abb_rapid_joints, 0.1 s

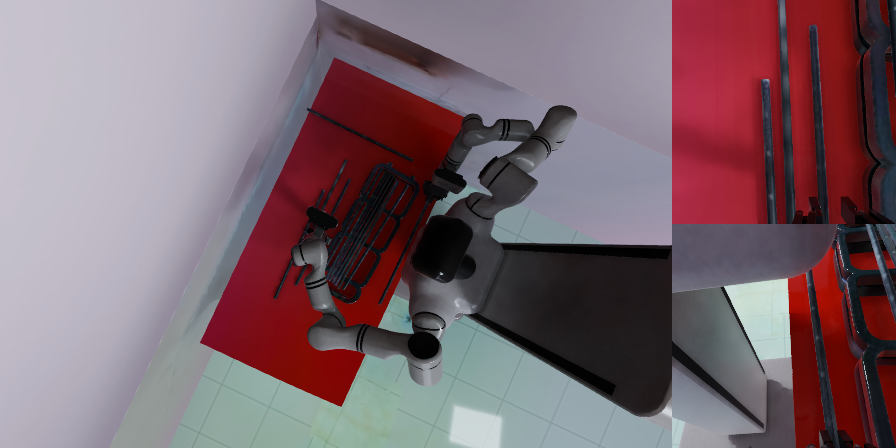R joints -26 73 -102 -127 -95 -77 105, 63 -200 68, -8 53 -85, 99 -2 -10, 11. L joints -60 -99 115 70 115 87 -136, 359 71 62, 1 -19 -98, -100 5 -2, 25. Camera 302 68 1326, 2 -4 -100, -91 -42 0
T_ROB_R: MoveAbsJ [-25.6,72.5,-102.0,-126.7,-95.4,-77.1,104.6], vmax, fine, tool0;
T_ROB_R: g_MoveTo 11.0;
T_ROB_L: MoveAbsJ [-59.7,-99.3,115.1,69.8,115.1,87.1,-136.4], vmax, fine, tool0;
T_ROB_L: g_MoveTo 25.3;

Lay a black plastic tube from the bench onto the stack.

T_ROB_R: MoveAbsJ [-23.9,71.6,-101.2,-126.1,-93.9,-78.1,106.3], vmax, fine, tool0;
T_ROB_R: g_MoveTo 0.0;
T_ROB_L: MoveAbsJ [-58.7,-100.1,115.9,68.7,115.8,85.8,-135.9], vmax, fine, tool0;
T_ROB_L: g_MoveTo 25.6;
